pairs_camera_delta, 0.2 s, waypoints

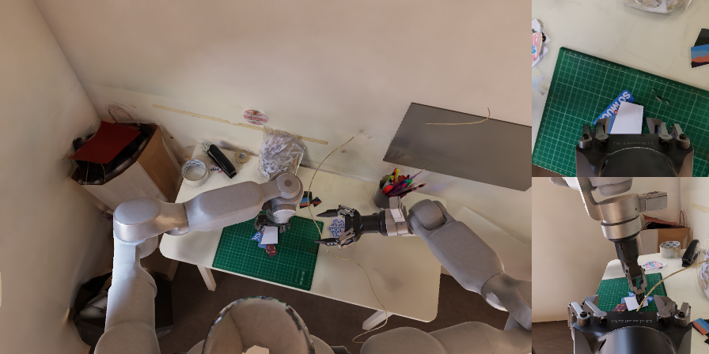R 145 144 1290, -94 11 33, 12 -77 62, 83. L 14 165 1403, -10 42 90, 99 -1 11, 58. Camera 1362, 1 -44 -90

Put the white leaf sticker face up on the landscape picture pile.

R: position x=+0 y=+0 z=+0 rotation rx=-0.1 ry=+0.0 rz=+0.0 | L: position x=+1 y=+6 z=+7 rotation rx=-0.5 ry=+0.2 rz=+0.3 grip=+1
